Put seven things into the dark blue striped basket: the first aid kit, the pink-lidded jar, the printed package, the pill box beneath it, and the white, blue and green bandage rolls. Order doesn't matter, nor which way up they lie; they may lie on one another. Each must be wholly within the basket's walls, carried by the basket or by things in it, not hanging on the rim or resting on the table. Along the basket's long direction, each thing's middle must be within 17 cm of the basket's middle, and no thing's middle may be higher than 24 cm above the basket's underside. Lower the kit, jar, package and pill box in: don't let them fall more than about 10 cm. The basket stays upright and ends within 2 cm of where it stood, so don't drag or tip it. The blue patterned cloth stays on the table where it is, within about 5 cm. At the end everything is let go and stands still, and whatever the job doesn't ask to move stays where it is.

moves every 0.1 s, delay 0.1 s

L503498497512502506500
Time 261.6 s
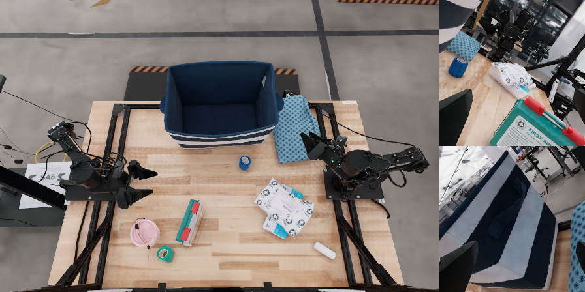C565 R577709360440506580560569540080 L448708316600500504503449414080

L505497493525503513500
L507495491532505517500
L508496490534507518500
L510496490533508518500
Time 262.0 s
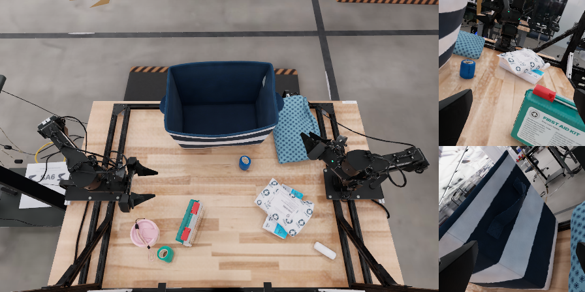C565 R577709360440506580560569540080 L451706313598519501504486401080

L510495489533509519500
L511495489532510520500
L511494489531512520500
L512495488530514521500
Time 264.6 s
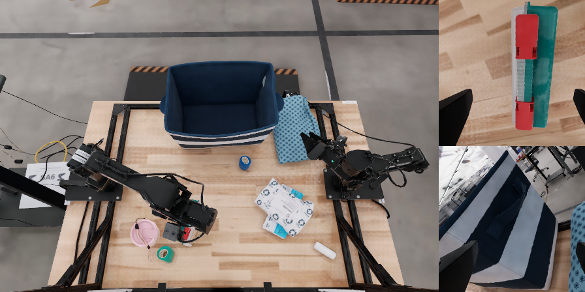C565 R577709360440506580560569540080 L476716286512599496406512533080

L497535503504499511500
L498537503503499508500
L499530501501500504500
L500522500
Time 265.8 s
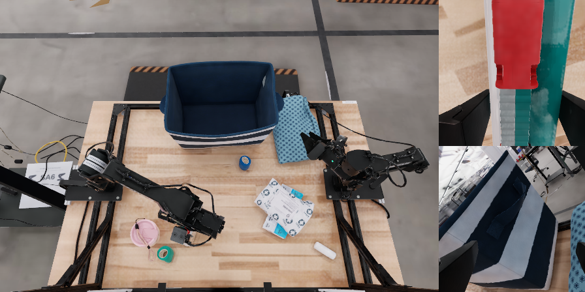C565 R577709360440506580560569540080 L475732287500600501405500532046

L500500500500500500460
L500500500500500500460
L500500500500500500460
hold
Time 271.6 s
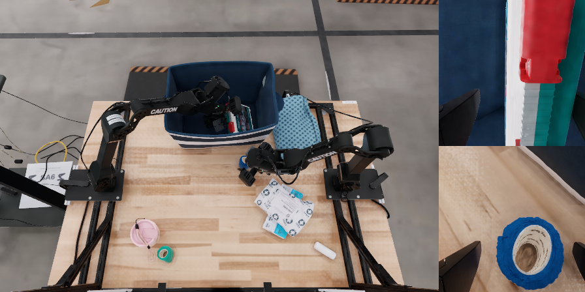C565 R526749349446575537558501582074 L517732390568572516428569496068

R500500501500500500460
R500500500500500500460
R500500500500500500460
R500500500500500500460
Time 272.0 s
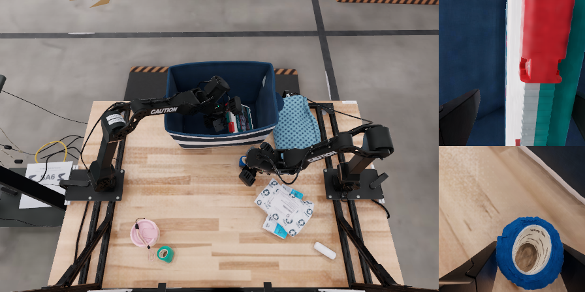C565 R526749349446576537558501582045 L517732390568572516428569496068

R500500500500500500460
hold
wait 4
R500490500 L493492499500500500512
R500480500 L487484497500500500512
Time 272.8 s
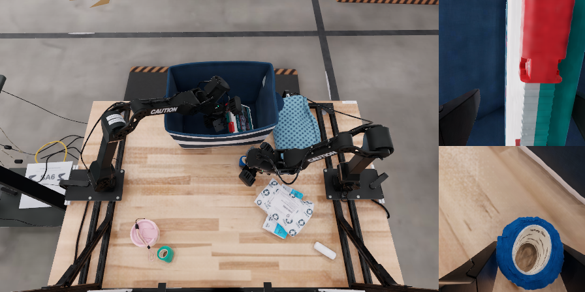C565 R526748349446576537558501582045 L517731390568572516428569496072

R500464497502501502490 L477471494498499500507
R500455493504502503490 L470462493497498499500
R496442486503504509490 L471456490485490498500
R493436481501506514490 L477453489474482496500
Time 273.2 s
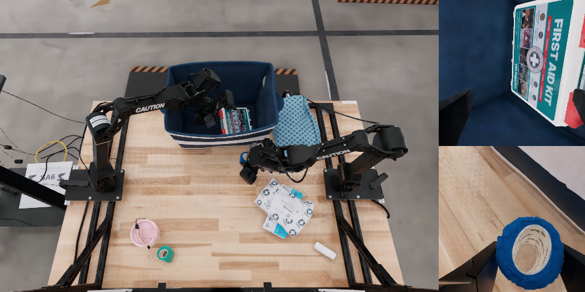C565 R525731346444571542559500581045 L507716388568572515429569488079

R489432482497506517490 L482456486469477496500
R487432484494505518490 L484459484469477496500
R485431489491504518490 L480458480468478497500
R484432493489504518490 L475455475467481498500
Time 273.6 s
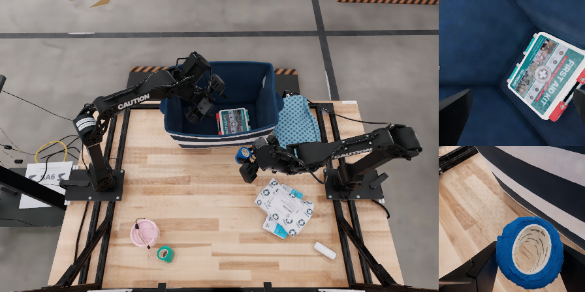C565 R519704339431559542563520575045 L500698382568573505444556438079

R481434505489505517490 L466457468471485499500
R479436515490506516490 L460460462474489500500
R476451534494508511490 L456474455483498503500
R474466548497510506490 L454485452491504505500
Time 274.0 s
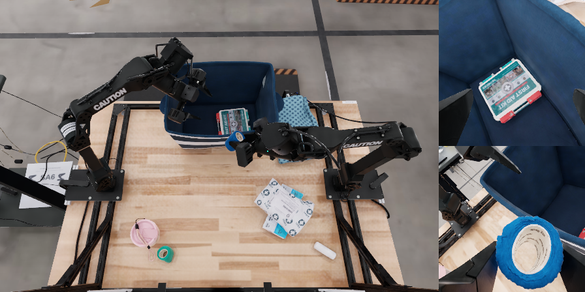C565 R510680345423548542562543565045 L485682368567573490457529414079

R474493558500509498490 L455501448499512508500
R474511559501507492490 L456512447504517509500
R475529555501504488490 L456521449503519510500
R475537551501502487490 L457526451500517511500
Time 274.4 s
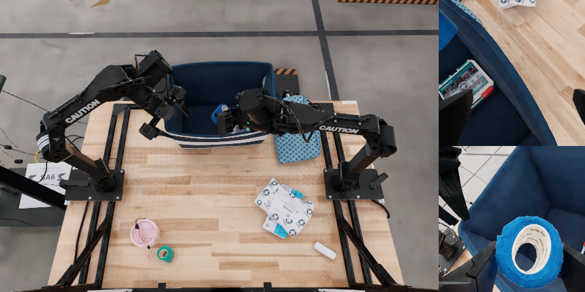C565 R500683369432554550573537558045 L467684347555581479436525427079

R477544547501500486490 L458534454494513515500
R478546546501499486490 L458538455489509519500
R479548544502497487490 L458541458486505522500
R478549542503496487490 L459542459485504523500
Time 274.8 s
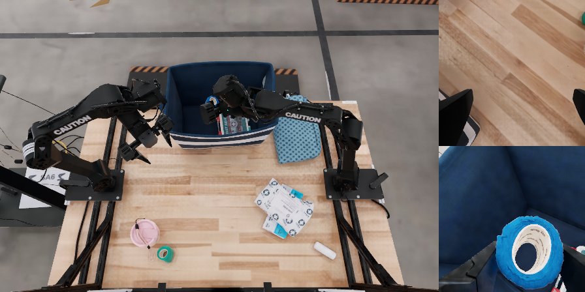C565 R491702387443566550577522559044 L450698329531587462424499436079

R478552539505495488490 L459543460486503522500
R479553538506494488490 L460543461488502521500
R480553533506493490490 L462544461494504510500
R481552530506493492490 L465545461498505500500
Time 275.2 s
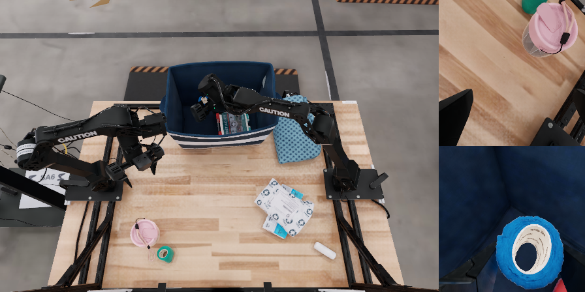C565 R483724402451571550574505567044 L433715313506585448425470441079

R485544521504496495490 L474542466501507485500
R489536513 L483538470501508474500
R492526508 L495535473500507475500
R493520507 L502534474499506480500
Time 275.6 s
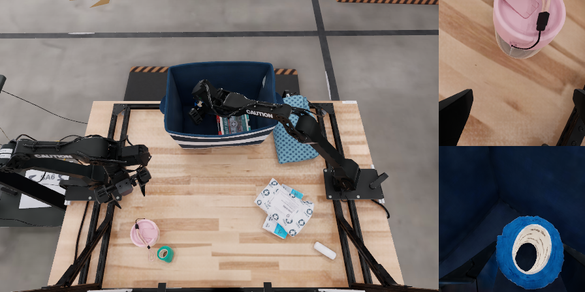C565 R479740408452572550572499570044 L425731300526581448414495450079

R497511503 L506526481499502490500
R499503501 L506519487
L504509495
L501504498
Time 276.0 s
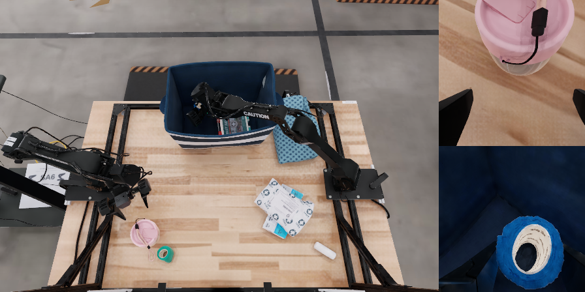C565 R478743409452572550572499570044 L428738295532578446413502451079

hold
hold
hold
hold
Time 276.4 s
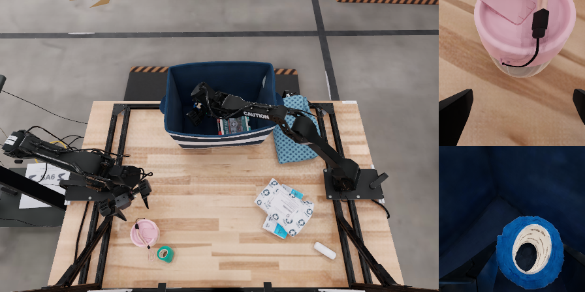C565 R478742409452572550572500570044 L428738295532578446413502451079

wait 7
R500500500500500500524 L502509495
R500499500500500500524 L505517489500500501500
R500500501500500500521 L509521484
R500499500500500501505 L511520482
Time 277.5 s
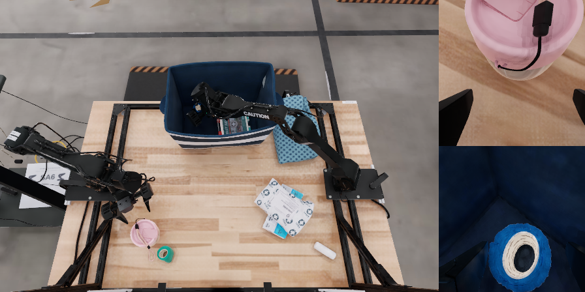C565 R478742409452572550572500570067 L429744291531579447413501451079

L509514483499500500500
L508509485
L508505486
L508503487
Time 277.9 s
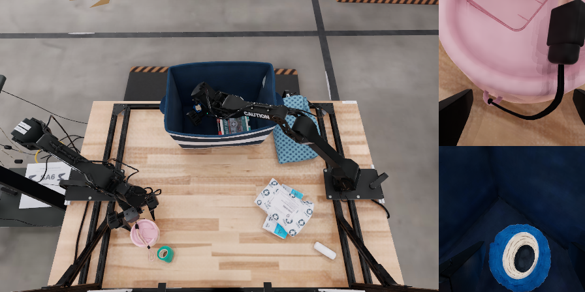C565 R478742409451571550572500570068 L432750285529579447413500451079

L505501493
L502500497
hold
hold
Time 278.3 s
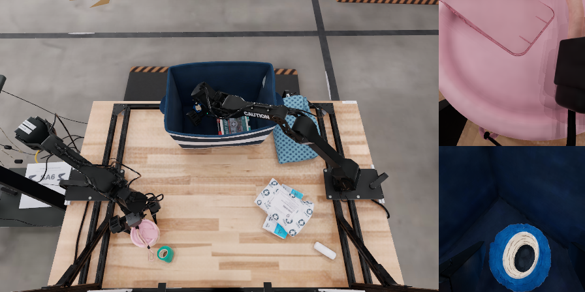C565 R478742409451571550572500570068 L434750283530579447413500451079

hold
L500500501500500500460
L500500500500500500460
L500500500500500500460
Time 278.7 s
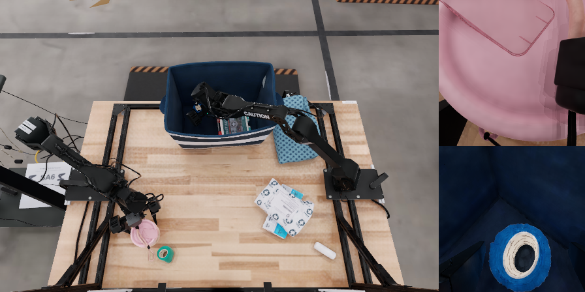C565 R478742409451571550572500570068 L434750283530579447413500451079

L500500500500500500460
L500500500500500500460
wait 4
R505493496 L500489500
R509484490 L499479501
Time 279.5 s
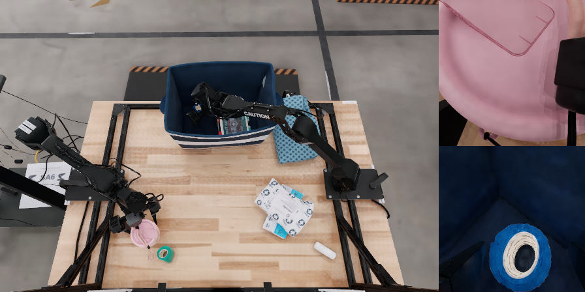C565 R479742409451572550572500570068 L433749283529580447413500451079

R517472483499500500500 L503464502502497504490
R521465477498499500500 L506456505504494508490
R527455471493498501500 L516453515509485515490
R531450467488497503500 L523456525513477520490
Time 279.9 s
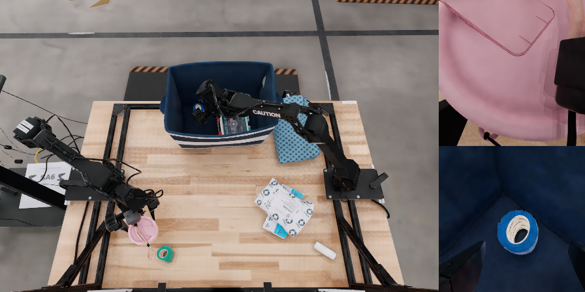C565 R486728400451573547571502570068 L436734285524586455418493443079

R533449463485495504500 L529453535513469516490
R533450463486494504500 L530451541512466510490
R533452461488492503500 L531450545510465501490
R534452460490491503500 L530450547508464495490
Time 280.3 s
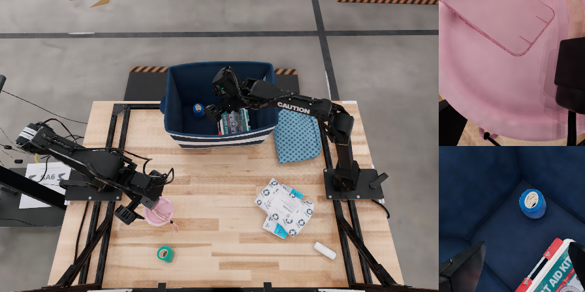C565 R499706386443577528565520573068 L448715301524595482453495412078

R535455458494488503500 L529451548506464491490
R535457456497485502500 L529450548505464489490
R535465453504478499500 L528451549504464486490
R536472451511473496500 L528451550504463485490
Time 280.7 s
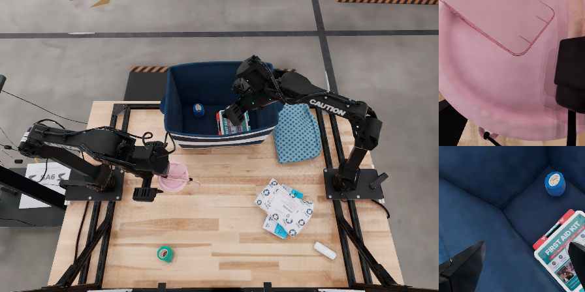C565 R513688369437577513548526584068 L460696320541591506501506400078

R533483454516469494500 L527455550502463484490
R529492458519468492500 L526458551501463484490
R527500461519467492500 L525469552498463487490
R526503462519466492500 L525477553495462488490
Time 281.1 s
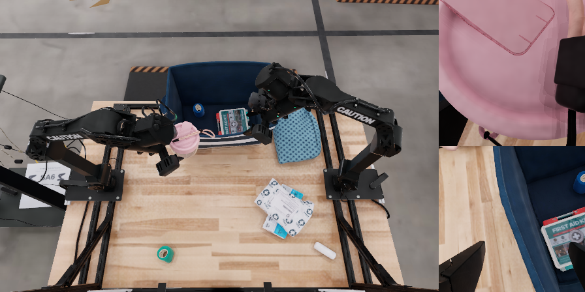C565 R525684351441581504507501600068 L471680341549581532552503414078

R525507463517466492500 L524493553493461491490
R526510463516465491500 L524503553491461493490
R526515463513465490500 L525524551490464500490
R526516462511464491500 L525539548488467505490
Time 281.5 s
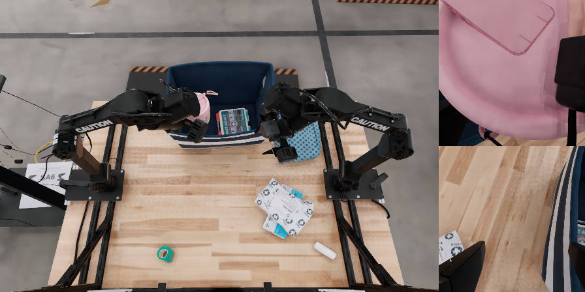C565 R535687336452588495458483589068 L481682363534582546588490454078

R527519462509463491500 L521553540488473509490
R527520462508462491500 L518559533488477511490
R527521462506462491500 L512564526489482513490
R527520462504462491500 L508566522489484513490
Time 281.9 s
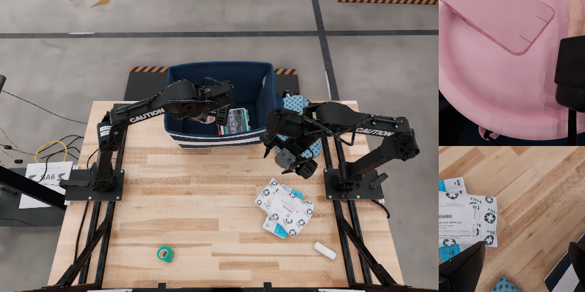C565 R545694321470594483417483554068 L488706376504592538599502486078

R528521462502462492500 L499567518488486512490
R528521463502462492500 L493568515487487511490
R528522464500462492500 L492556510491492507490
R528521464499461493500 L495544506496496503490
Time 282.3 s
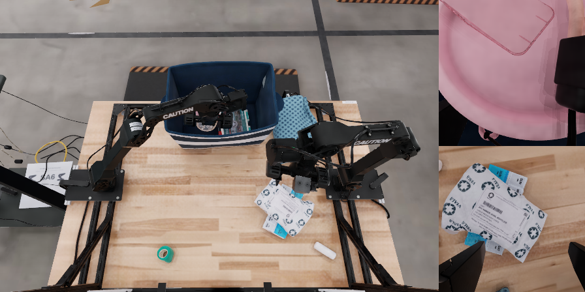C565 R556702306492596474400493504068 L485733382483596522599517502078

R529523463497461493500 L499531503
R529524463496462493500 L499523503
R530526462495462494500 L500511502
R531527462494462494500 L500503501
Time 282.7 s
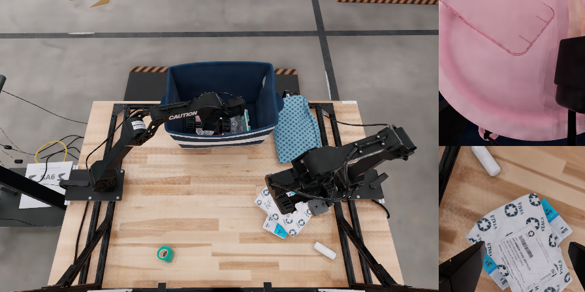C565 R567712291517594471412501453068 L485742383484596522599516503078

R534534461493463494500
R536539460492464495500
R533543466494475497500
R528544473496484498500
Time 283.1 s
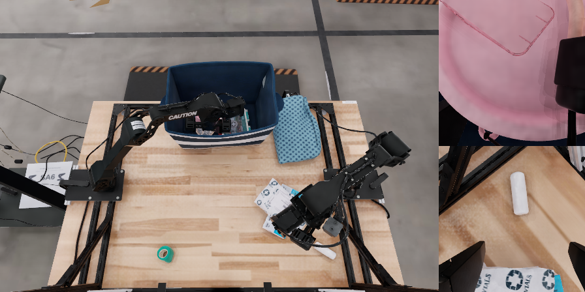C565 R581727275536590474444499417068 L485742383483596522599516503078

R518535484498494498500
R511525491
R505511497
R502504498
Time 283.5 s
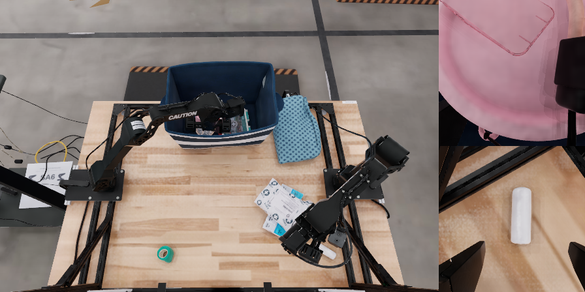C565 R586738271538589475448498415068 L485742383483596522599516503078

hold
hold
hold
R505512498500502500486 L500500500500500500514
R510523494500503500486
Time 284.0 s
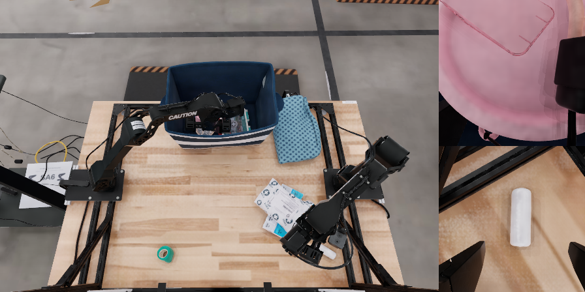C565 R587739271539589475447499415063 L485742383483596522599516503078

R513532491500503500491
R514534489500503500500
R513529492
R509521493
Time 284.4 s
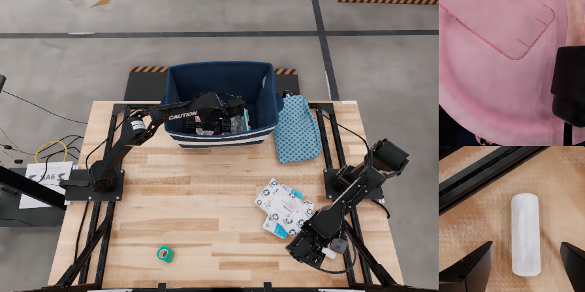C565 R592752267537589473443498418054 L485742383483596522599516503079

R504510496
R501503498
hold
hold
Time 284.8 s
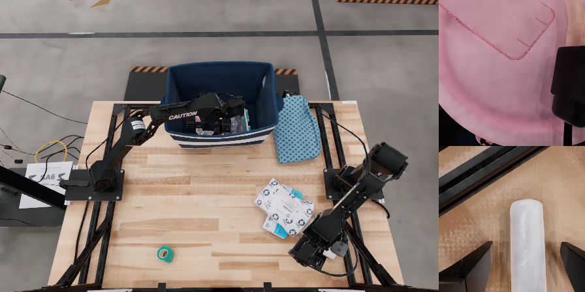C565 R593754266537589473444499417054 L485742383483596522599516503079

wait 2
R500500500500500500460
R500499500500500500460
R500500500500500500460
R500500500500500499476
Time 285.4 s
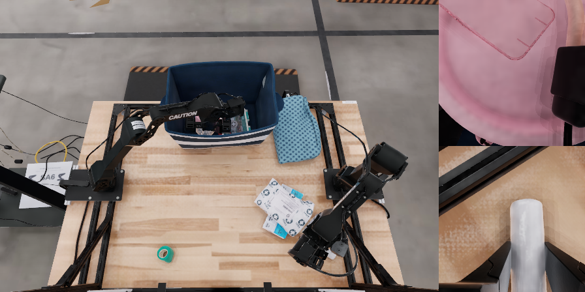C565 R593754266537589473444499417023 L485742383483596522599516503079

R500500500500500500477
R500500500500500500478
R500500500500500500478
hold
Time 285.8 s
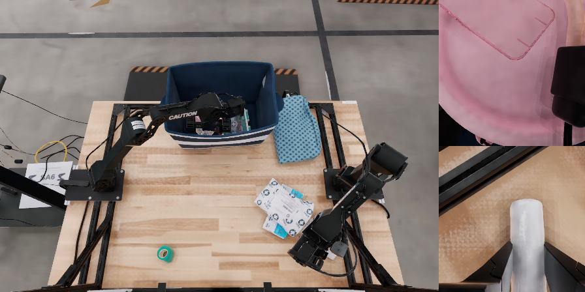C565 R593754266538589473443499418023 L485742383483596522599516503079

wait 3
R500489500 L501490498
R500479500 L502480496
R498464504501503500490 L506464492501501498500
R496455508503506500490 L506455489501502496500
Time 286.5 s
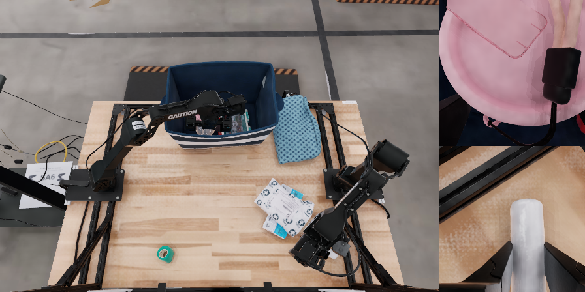C565 R592747266537589473443499418023 L486736382484596522599516502079

R485450523507518500490 L508443486503506490500
R477451537512528500490 L509435484506509485500
R470456545513535500490 L503434480506511483500
R470461545512537501490 L497435475505511484500
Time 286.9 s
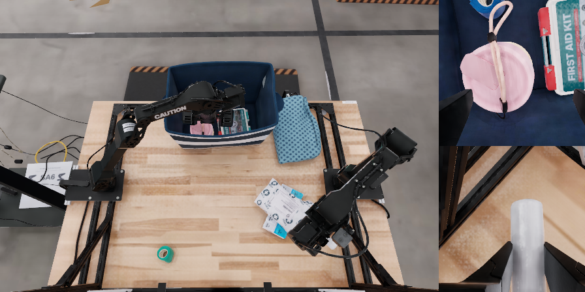C565 R585727279529592475419510442023 L489711375504596529600498492079

R470465546510538502490 L489440469505514487500
R470468545509538504490 L483443464506518489500
R471469546508539505490 L479456459508527495500
R470469546507538506490 L478467456510533500500
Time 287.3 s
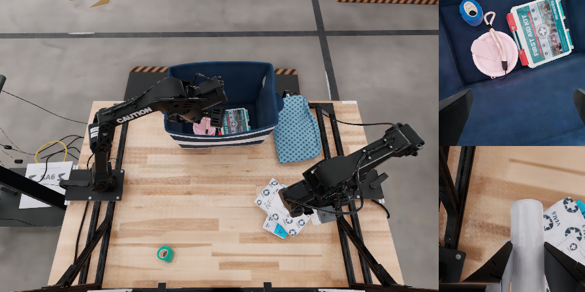C565 R573713297511597476401509493023 L484688362526591532593485467079

R471469546505538507490 L477485451508536506500
R470469547504538509490 L477496447507537509500
R471469548503538510490 L475509443504537510500
R471468548503538511490 L474515440501537509500
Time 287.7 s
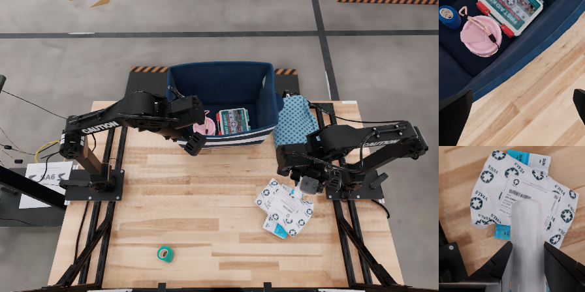C565 R561701316488598483411497545023 L475685341532591525565498424079

R470467550502537512490 L473521439500537509500
R470468551502537513490 L474523439500537508500
R469469554501537514490 L475525439500538506500
R469469555500536514490 L475526439499538504500
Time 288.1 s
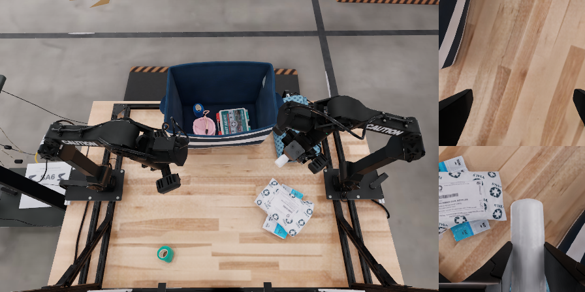C565 R550688336466594498446482582023 L464694316530595507518502402079

R467475559499536513490 L475527440499538503500
R467481560498535512490 L474528441499538501500
R467499561496534508490 L476530441499538499500
R468512561495533504490 L477531441498537497500
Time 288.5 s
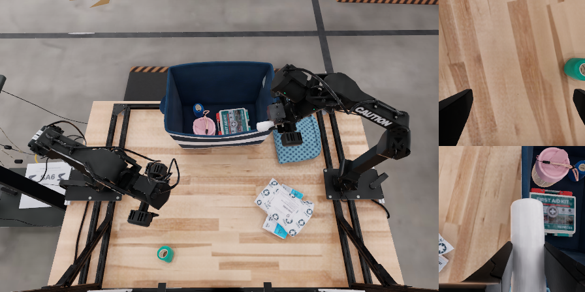C565 R537682360455588516495480598023 L454705292528596490466500406079

R470527558494531501490 L481536444498533496500
R472533555495529500490 L484541446498530496500
R473540552497525500490 L494545458499520497500
R475544550499523499490 L502547469499512498500
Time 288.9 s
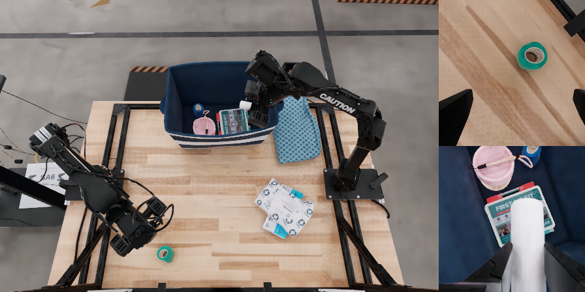C565 R526695382464589527535486593023 L448721271525594476431500428079

R477548546504520498490 L507537483499504499500
R480552542506518497490 L507525490
R483555536505517500490 L504511496
R487557533503518503490 L501503498
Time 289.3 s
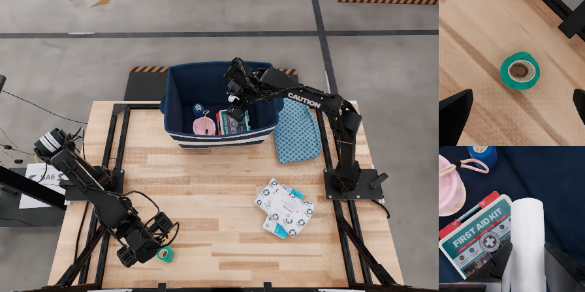C565 R517716398475588540556480580023 L450733266525593475429500430079

R491548523502512503490
R495540514501505501490
R497529507
R498523506
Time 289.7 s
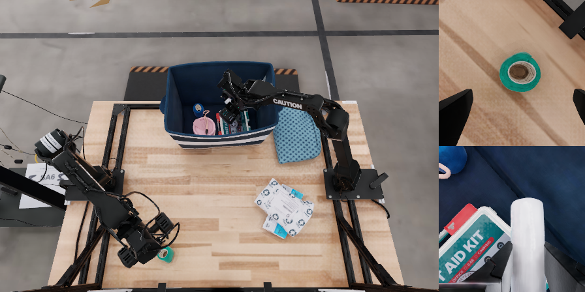C565 R515733405477586545565480573023 L450733266525593475429500430079

R498512503
R499504501
hold
hold
